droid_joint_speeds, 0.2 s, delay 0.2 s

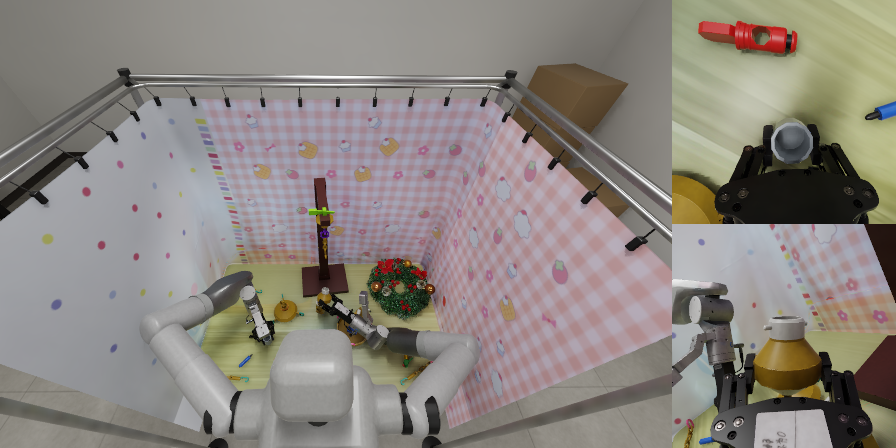R joints 61 47 -113 -100 99 -48 21, 417 6 168, 53 82 23, 79 -37 -49, 57. L joints -101 48 133 -87 -23 -38 -68, 306 248 33, -42 -25 -87, -51 86 0, 31. Camera -113 -31 1173, 69 0 -72, 0 -100 1

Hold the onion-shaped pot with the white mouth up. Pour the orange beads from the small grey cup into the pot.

[0.00, 0.00, 0.00, 0.00, 0.00, 0.00, 0.00, 0.35, 0.07, -0.03, 0.00, 0.03, 0.05, 0.00, 0.07, 0.73]
